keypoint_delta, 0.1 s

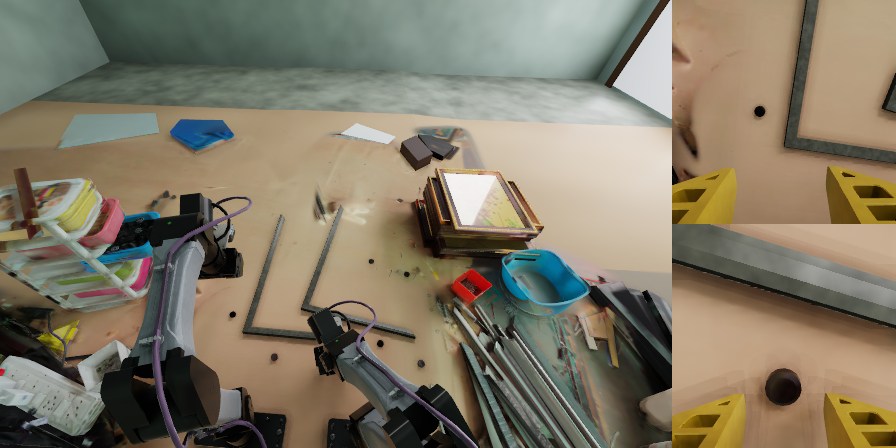R 4 795 269, -5 96 28, 98 0 20, 36. L -265 573 398, -3 94 33, 100 1 8, 41. Camera 813, 1 71 70, 100 -1 0

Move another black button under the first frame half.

R498503503493498505501499507 L499502501504499502495499501
